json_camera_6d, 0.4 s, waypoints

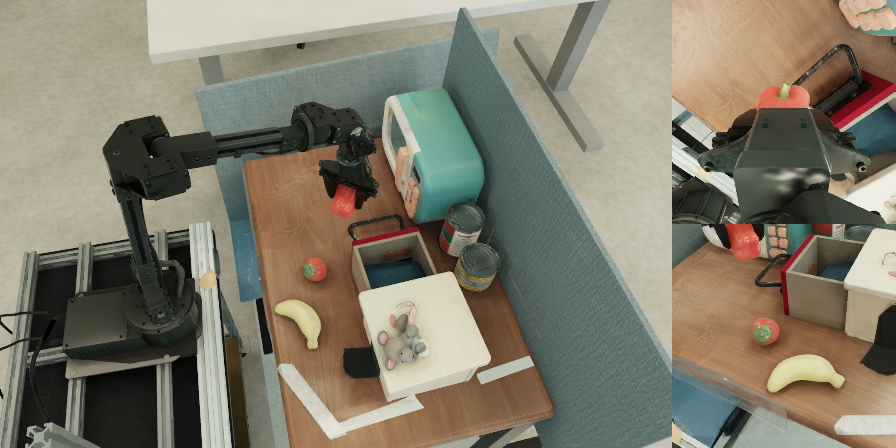R 18 -46 840, 0 57 82, 88 39 -26, 42. Camera 801, 0 -55 -83
{"arm": {"position": [0.018, -0.046, 0.840], "rotation": [0.466, -0.728, 0.503, 0.885, 0.386, -0.261], "gripper": 0.042}}

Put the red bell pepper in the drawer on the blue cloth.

{"arm": {"position": [0.067, 0.017, 0.776], "rotation": [-0.120, -0.828, 0.548, 0.993, -0.098, 0.070], "gripper": 0.028}}
